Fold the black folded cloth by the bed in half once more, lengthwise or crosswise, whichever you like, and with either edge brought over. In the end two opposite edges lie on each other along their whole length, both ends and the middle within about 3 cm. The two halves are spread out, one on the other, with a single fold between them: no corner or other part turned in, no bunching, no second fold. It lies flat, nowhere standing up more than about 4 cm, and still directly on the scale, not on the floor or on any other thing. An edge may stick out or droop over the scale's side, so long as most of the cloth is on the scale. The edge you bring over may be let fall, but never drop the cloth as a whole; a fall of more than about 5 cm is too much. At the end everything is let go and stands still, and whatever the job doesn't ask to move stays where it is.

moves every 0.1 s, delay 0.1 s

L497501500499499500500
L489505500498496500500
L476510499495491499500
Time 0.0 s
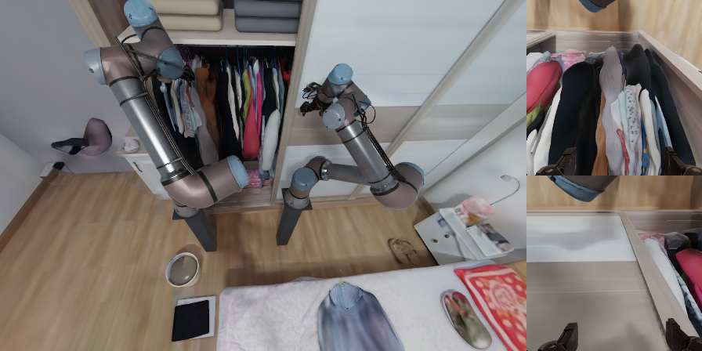C552 R571644470493587548401498490088 L415604456493587549401499488088

L460517497492485498500
L443524493488478497500
L428530487485472496500
L415536477482466495500
L406540465479461494500
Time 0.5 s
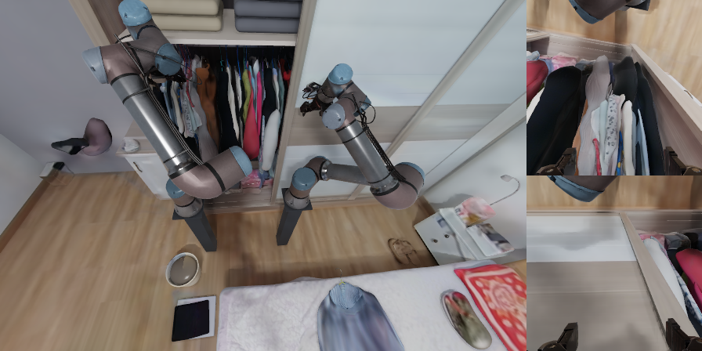C552 R571644470493587548401498490088 L402610455487591539404499471088

L401544450477456492500
L401545434475453489500
L405546418474450486500
L430535432480461488500
L438533421480460486500
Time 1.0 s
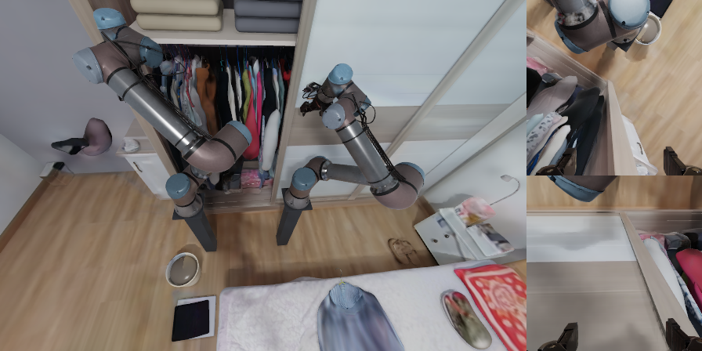C552 R571644470493587548401498490088 L373622440484598509426494433088

L448532410480459484500
L455533394478454481500
L465533380478451477500
L478525404483462481500
L491522401484461479500
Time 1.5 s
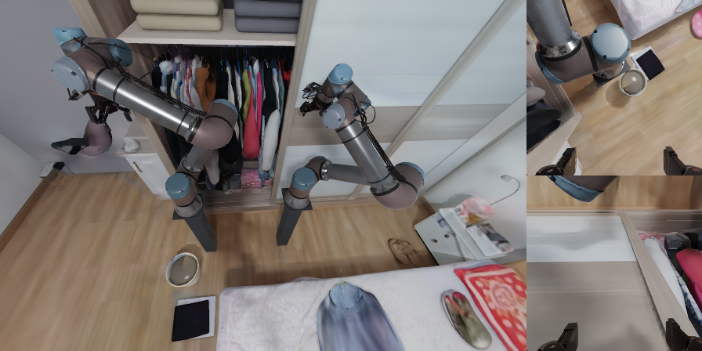C552 R571644470493587548401498490088 L356632412503599484461486409088

L504519400486461478500
L516517393486459475500
L528515391488458473500
L539513394490458471500
L548510403493460472500
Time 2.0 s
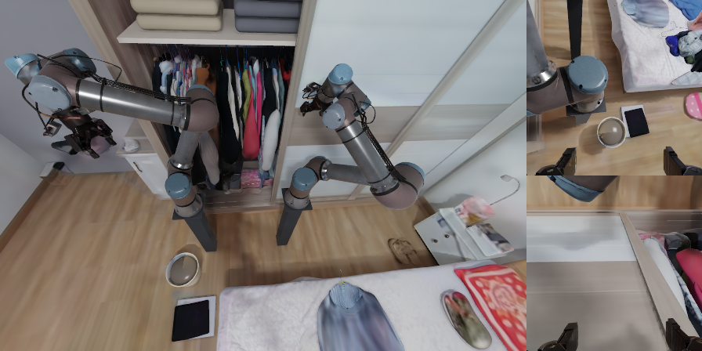C552 R571644470493587548401498490088 L357638381535591477497476403088

L554507413495463473500
L557504425498467475500
L557502437499470477500
L553501448501474480500
L547500459502479483500
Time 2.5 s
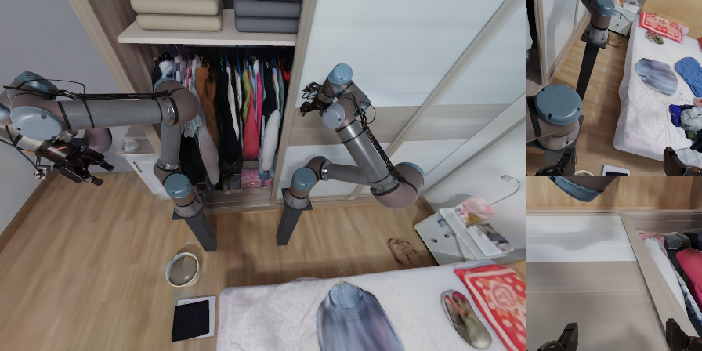C552 R571644470493587548401498490088 L372640355564576491525468409088

L539500469502483487500
L529500479502488490500
L519500487501493494500
L511500493501496496500
L506500497
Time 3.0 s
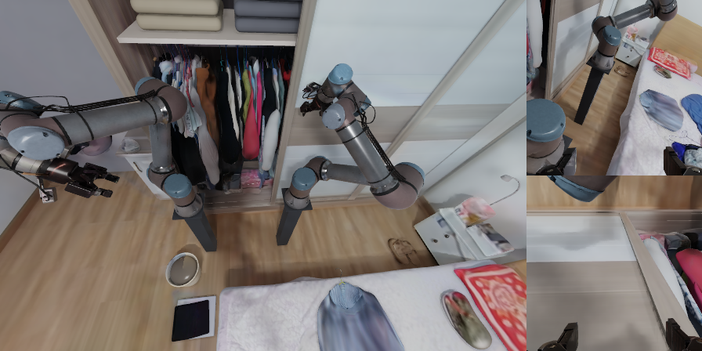C552 R571644470493587548401498490088 L383640346574567504536465413088

L503500499
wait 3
L499502498
L495505493499499501500
L489511485498497502500
L481518474497495503500
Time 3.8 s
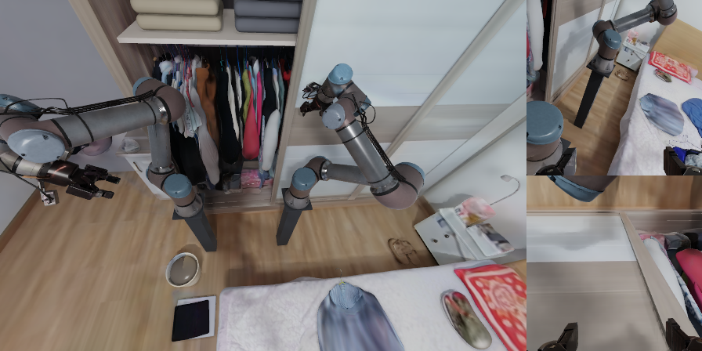C552 R571644470493587548401498490088 L383640345575566505537465414088

L473527464497493505500
L466536452496491506500
L460546441495489507500
L455556431494488508500
L451567421493486509500
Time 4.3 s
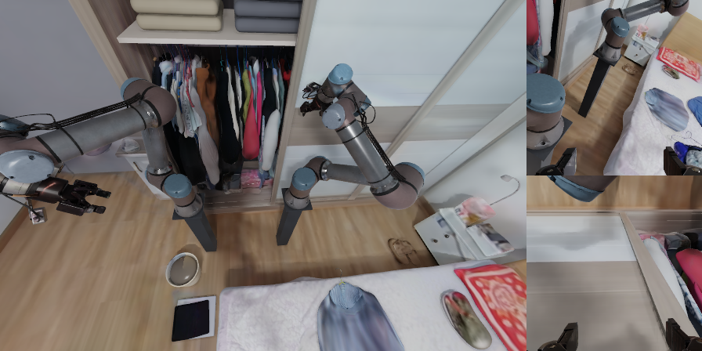C552 R571644470493587548401498490088 L375649333572569508545464418088

L449578413492484510500
L461563431493488508500
L461572427493487509500
L461582421492485509500
L459600411491483511500
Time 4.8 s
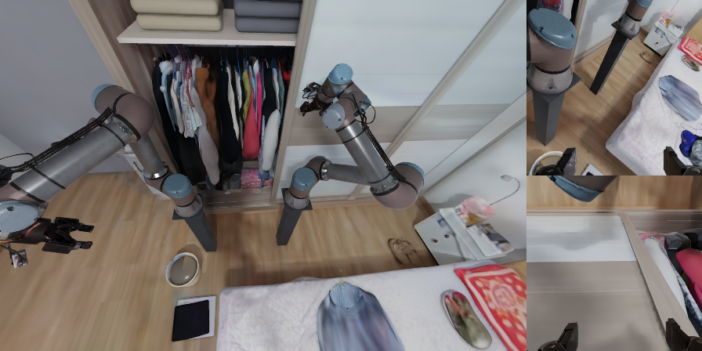C552 R571644470493587548401498490088 L362670311564576513559463428088

L468582428493486509500
L469594423492485510500
L472606419492484510500
L478586436493487508500
L480602430493485509500
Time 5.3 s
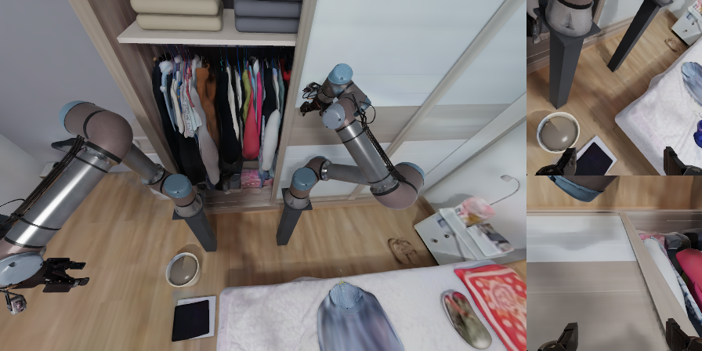C552 R571644470493587548401498490088 L352698287554583516573464442088

L482615427492484510500
L487594442493487509500
L489610437492485510500
L492623437491483511500
L494600450493486508500
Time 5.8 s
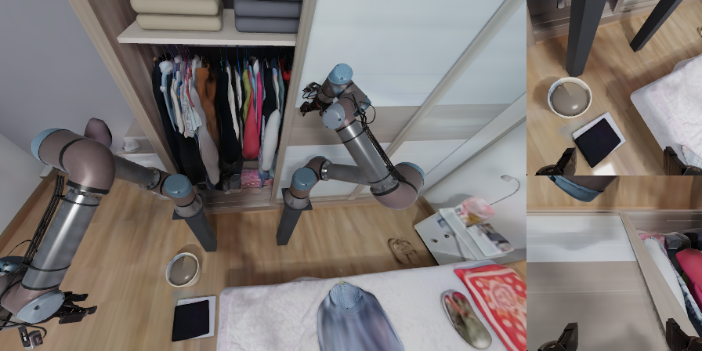C552 R571644470493587548401498490088 L347729268543589517584468456088

L497614449492485509500
L501624451492484510500
L502600462493487508500
L505613463492485509500
L508621467492484510500
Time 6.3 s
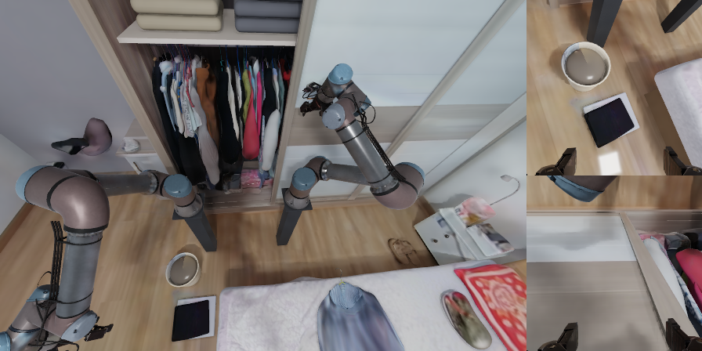C552 R571644470493587548401498490088 L347763253532593516592473473088

L507597475493488508500
L510607478492486509500
L512612483492486510500
L515621487491484510500
L517626493491484511500
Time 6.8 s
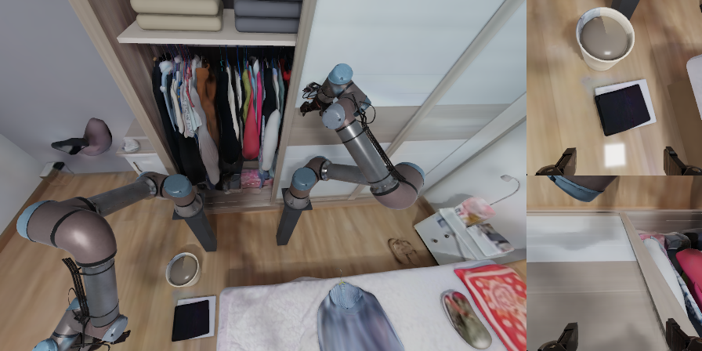C552 R571644470493587548401498490088 L350796245521597513597481489088

L518623499491484511500
L518616505491485510500
L518606510492486510500
L516595514492487509500
L514583516493488508500
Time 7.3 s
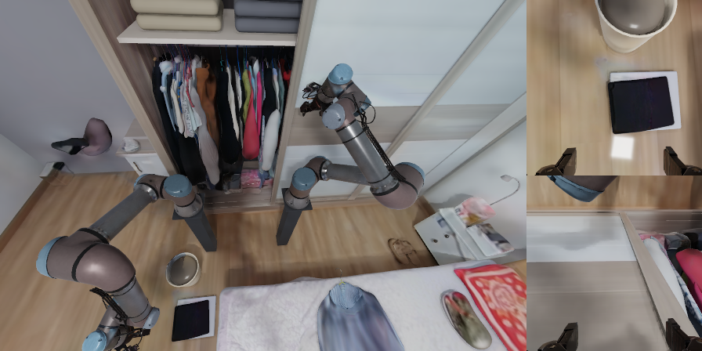C552 R571644470493587548401498490088 L355832245509599507599491506088

L512570517494490507500
L510557516495492506500
L507544513496494505500
L505531509497496503500
L502520505498497502500
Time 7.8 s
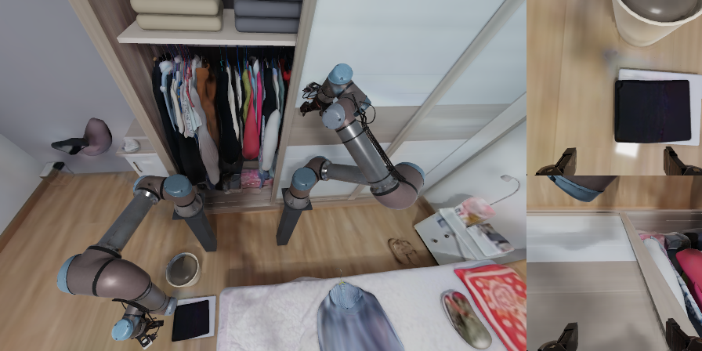C552 R571644470493587548401498490088 L359853251502600502599498516088

L501511502
L500506500
L499502499
hold
hold
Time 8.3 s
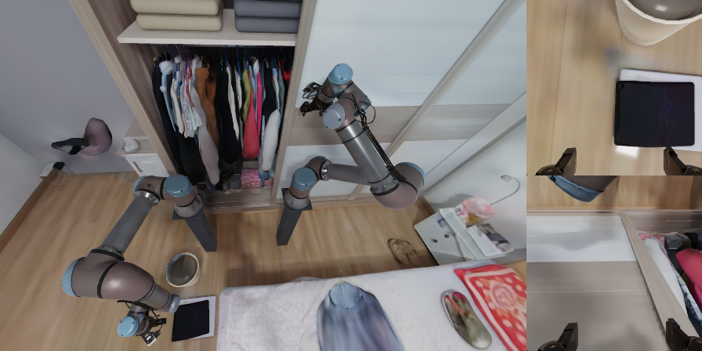C552 R571644470493587548401498490088 L360857252500600500598500519088

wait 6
L500504499
L500515495
L501532490
L501552484
L501571480
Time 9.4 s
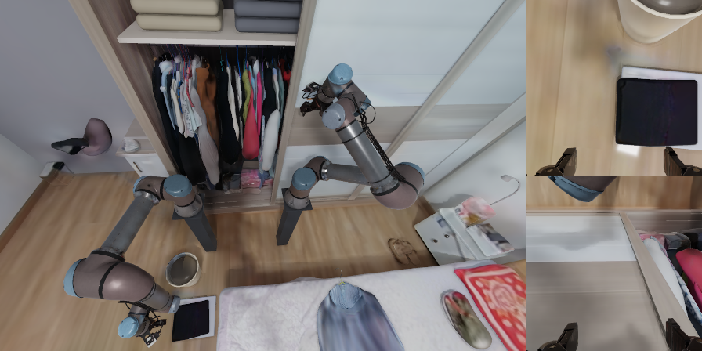C552 R571644470493587548401498490088 L359860250500600500598500519088

L502588479
L502602481
L503611486
L504615494
L505613502
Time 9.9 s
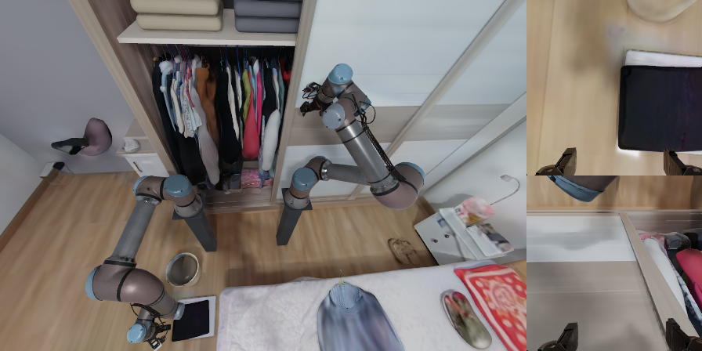C552 R571644470493587548401498490088 L359886244500600500598500518088

L505608510
L505598515
L505585519
L505569519
L504550516
